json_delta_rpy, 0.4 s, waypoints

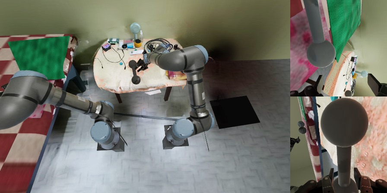R 603 28 543, -42 79 -45, 6 -46 -88, 44. L 344 846 681, 81 -38 -45, 45 -9 89, 88. Camera -199 -15 1469, 48 -2 -88, -5 -100 -1

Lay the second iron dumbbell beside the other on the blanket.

{"right": {"position": {"x": 27.6, "y": -52.1, "z": 69.2}, "rotation": {"roll": 0.0, "pitch": -0.1, "yaw": 0.0}, "grip": 0.51}, "left": {"position": {"x": 45.1, "y": -165.7, "z": -7.2}, "rotation": {"roll": 0.0, "pitch": -0.3, "yaw": -16.3}}}
